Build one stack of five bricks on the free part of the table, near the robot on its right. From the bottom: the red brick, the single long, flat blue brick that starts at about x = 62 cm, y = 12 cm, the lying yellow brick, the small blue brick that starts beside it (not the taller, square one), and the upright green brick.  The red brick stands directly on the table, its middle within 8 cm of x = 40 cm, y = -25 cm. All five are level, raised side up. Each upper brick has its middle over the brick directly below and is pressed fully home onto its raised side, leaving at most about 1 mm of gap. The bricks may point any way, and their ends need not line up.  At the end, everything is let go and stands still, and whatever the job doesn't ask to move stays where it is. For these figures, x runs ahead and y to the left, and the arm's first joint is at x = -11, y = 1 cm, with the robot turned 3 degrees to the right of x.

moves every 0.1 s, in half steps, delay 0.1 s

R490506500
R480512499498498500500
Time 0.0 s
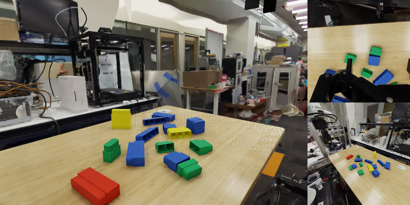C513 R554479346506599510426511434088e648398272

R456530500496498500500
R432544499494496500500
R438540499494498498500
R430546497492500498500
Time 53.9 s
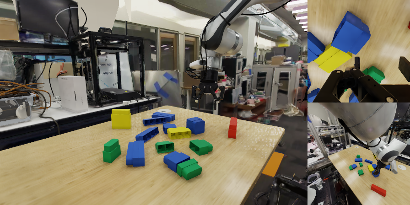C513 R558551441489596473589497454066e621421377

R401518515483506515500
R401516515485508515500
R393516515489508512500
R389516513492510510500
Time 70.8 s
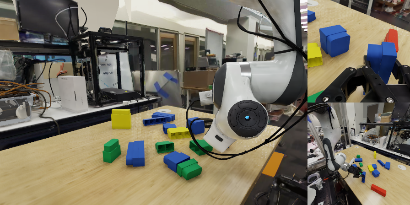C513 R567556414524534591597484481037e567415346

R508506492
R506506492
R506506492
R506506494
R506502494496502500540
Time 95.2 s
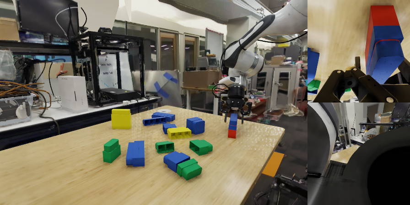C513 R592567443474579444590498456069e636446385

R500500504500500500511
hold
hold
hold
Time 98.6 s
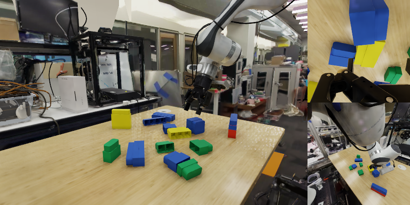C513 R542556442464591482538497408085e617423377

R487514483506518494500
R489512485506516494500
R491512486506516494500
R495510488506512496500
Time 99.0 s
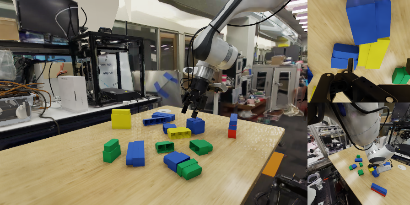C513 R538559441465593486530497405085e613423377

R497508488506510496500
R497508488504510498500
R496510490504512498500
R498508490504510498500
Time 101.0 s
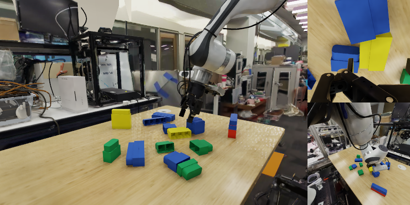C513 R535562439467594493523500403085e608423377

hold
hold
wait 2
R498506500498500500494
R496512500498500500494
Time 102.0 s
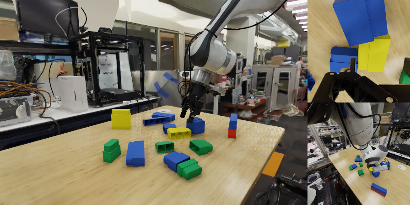C513 R536564438467594492522499403079e608423377

R479552515
R477552519
R479550519
R479546519
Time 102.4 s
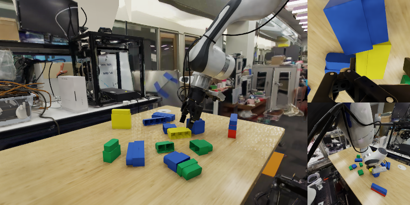C513 R535569437468594490522498402079e607426379

R481546519
R481542519
R483540519
R483532519
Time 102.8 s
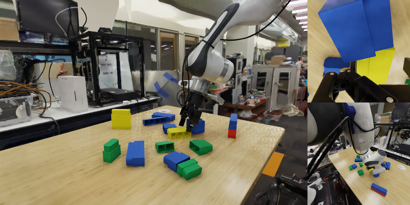C513 R534573437467594490521497402079e606430380

R485530513
R488530509
R488528507
R490526508
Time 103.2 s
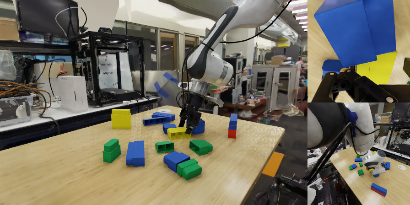C513 R534575437467594490521497402079e606431381

R490522510
R491520512
R491518512
R491518512
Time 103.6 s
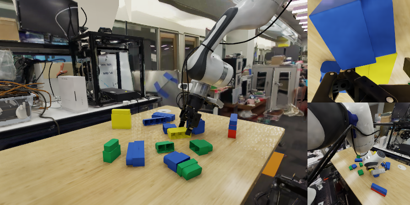C513 R534576437467594490521497402079e605432381

R492516510
R492512510
R496508508
R498502506
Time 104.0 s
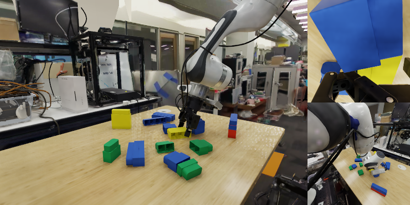C513 R533578438467594492522499402079e605434382

hold
hold
hold
R502498498
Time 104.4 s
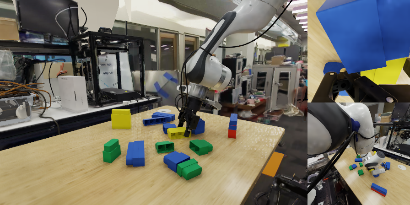C513 R532578438467594492522500403079e604434382

R502498496
R502498496
R502498496
R502498496
R502498496
R502498496
R502498496
R502498496
R502498496
R502498496
R502498496
R502498498
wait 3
R502496498500502500460
R502496498500502500460
R502496498500502500460
R500498500500502500460
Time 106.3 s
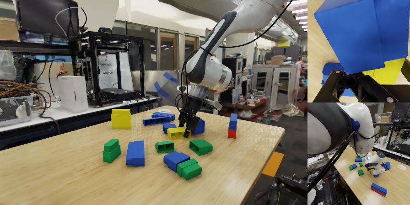C513 R533578438467594492522499403062e604434382

R498498500500502500460
R498500500500502500460
R498500500500502502460
R498500502500502502460
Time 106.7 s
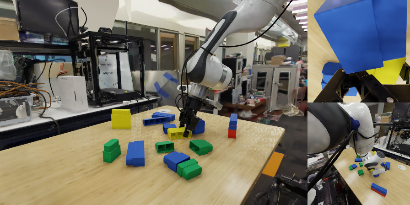C513 R533578438467594492523499403055e605434382

hold
R496500502
R496500502
R496500500
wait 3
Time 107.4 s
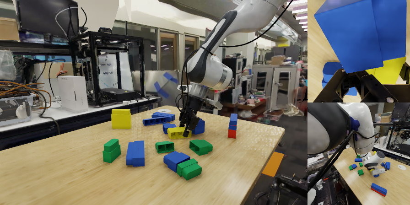C513 R533578438467594492522500402055e605434382

hold
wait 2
R498490502
R498478502
R498448502
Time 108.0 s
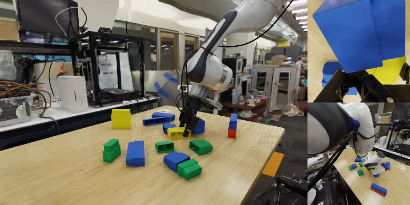C513 R533577438466594492522500402055e605433382

R502420500
R517398489505498488490
R531384475509498476490
R548396460516498463490
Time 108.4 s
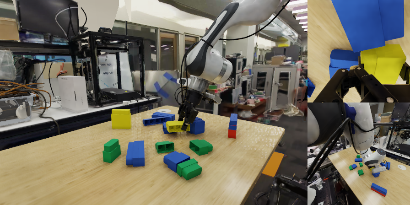C513 R532567440466594495521503402055e604426377

R558412451520498451490
R565430445525498445490
R567440445527500445490
R566448451528500447490
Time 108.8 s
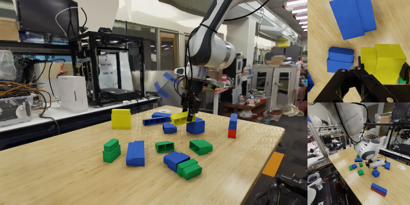C513 R538557433489599505522508403055e595413365

R568454455528500449490
R566460461528500451490
R566466463528500451490
R566468465526502449490
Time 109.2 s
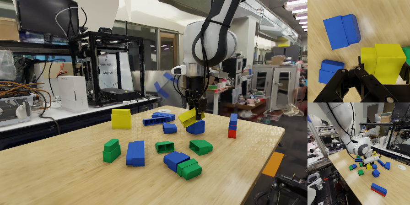C513 R546554426512598519525515404055e584406352

R564468467524504447490
R564468469521504445490
R561468471519506445490
R559470477515508445490
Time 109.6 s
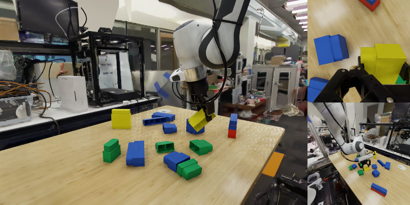C513 R555552418537589526528516405055e577404343

R557474481512508447490
R555478487511508444490
R552484494509508444490
R548492498509510442490
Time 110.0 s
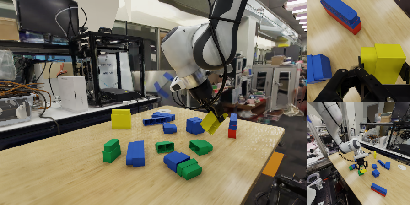C513 R563551411556579524526511404055e573405339

R546500498507510440490
R540508494507512442490
R535516490507512444490
R528520491506512448490
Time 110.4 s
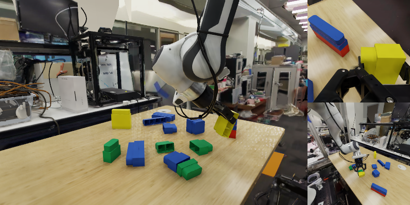C513 R573551406579558520523503403055e564414339

R524522493506512452490
R518526497506510458490
R512528501506508464490
R504530508507506474490
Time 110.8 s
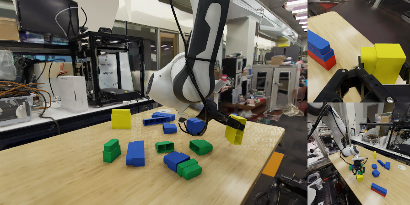C513 R578556402589542516519498402055e556425340

R495528514507504480490
R491518516507504486490
R487512517508502490490
R485508517508502492490
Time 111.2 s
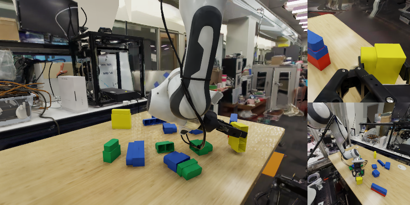C513 R579562401592537516518497402055e552433342

R487502515508502494490
R487502515506502494490
R489504514506502494490
R489506514506502494490
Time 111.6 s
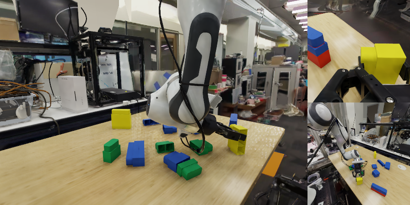C513 R579564402592536516518497402055e551435342

R489508514506502496490
R489508514506502496490
R489508514506502496490
R489508514506502498490
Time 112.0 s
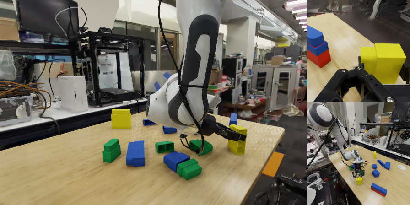C513 R579564402592535516518497402055e551436342

R489508514506502498490
R489508514506502498490
R489508514506502498490
R491508514
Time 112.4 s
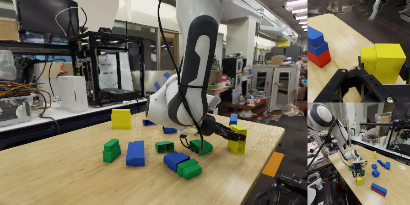C513 R579564402593534516517498402055e551436342

R491508512
R494508510
R496508508
R496508506
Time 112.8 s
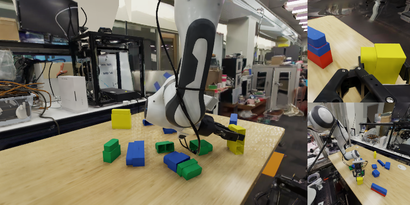C513 R578564403593533516517498401055e550438342

R496508506
R496508506
R496504506502500502533
R496498506502500502533
R496498506502500502533
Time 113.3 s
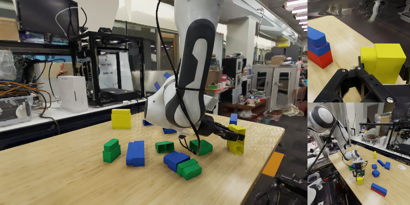C513 R578564403593533516517499401058e550438342

R498496506502500502525
R490490502502506502517
R482486501502510504508
R470480501504522506500
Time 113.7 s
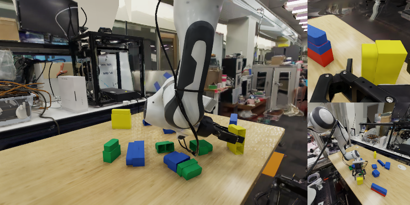C513 R577565403593534515516500401087e550439343

R462472500504532504500
R468472505504542506500
R475478511506548506500
R487482515506552506500
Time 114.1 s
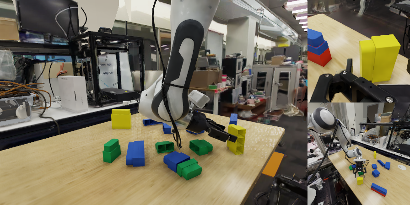C513 R572563402593538502501503400087e551440346

R495486516506554506500
R495488516506556506500
R495488514506556506500
R493488512506554506500
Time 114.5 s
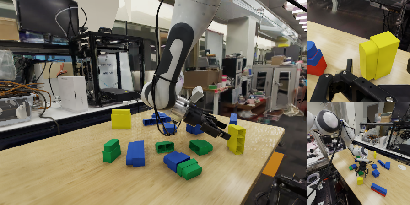C513 R571563404586543474469505405087e555444354

R493488512506554506500
R496488508506554506500
R498488508506554506500
R502488506508554506500
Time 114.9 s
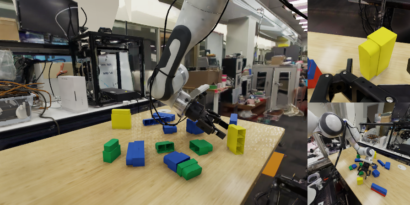C513 R571564405574549453444505417087e561447362

R506488504508554506500
R508488502506554506500
R510486500506552506500
R512486499506552506500
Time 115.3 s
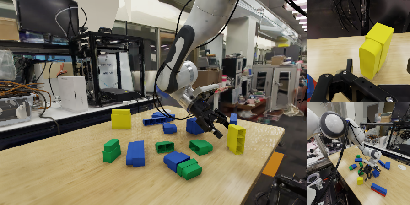C513 R572566405558554439425505434087e566447368

R514484497506554506500
R514484495508552506500
R516486491508552506500
R517488483508544506500
